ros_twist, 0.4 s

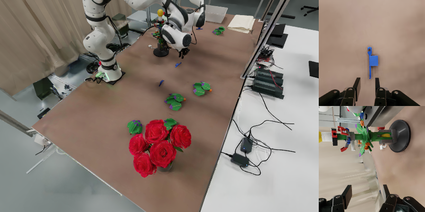R 310 -232 267, -78 46 -43, 35 -25 -90, 59. L 436 -89 80, -2 -15 -99, -95 31 -3, 28. Camera 859 -1159 866, -32 51 -80, 86 50 -3

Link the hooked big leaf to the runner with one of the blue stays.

right_twist: {linear: {x: 0.002, y: 0.000, z: 0.000}, angular: {x: 0.00, y: 0.00, z: 0.00}}
right_gripper: {position: 0.060}
left_twist: {linear: {x: 0.000, y: 0.000, z: -0.001}, angular: {x: 0.00, y: 0.00, z: 0.00}}
left_gripper: {position: 0.028}
